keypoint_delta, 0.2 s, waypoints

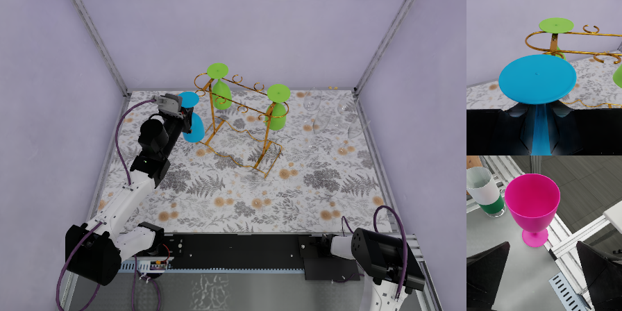R 348 778 -271, 79 30 -54, -55 -7 -83, 91. L -148 624 543, 34 -8 94, 94 1 -34, 11. Camera 940, -1 86 50, 100 1 0

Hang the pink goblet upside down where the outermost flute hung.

R508515499507485520511507507 L499499500490495503511496496
